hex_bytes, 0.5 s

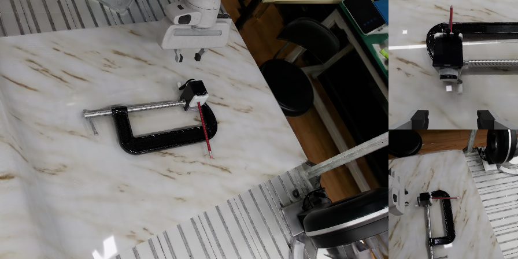R 264 668 585, 14 92 -36, -94 1 -34, 47. Camera 773, 35 82 45, 92 -39 0

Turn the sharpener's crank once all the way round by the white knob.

done
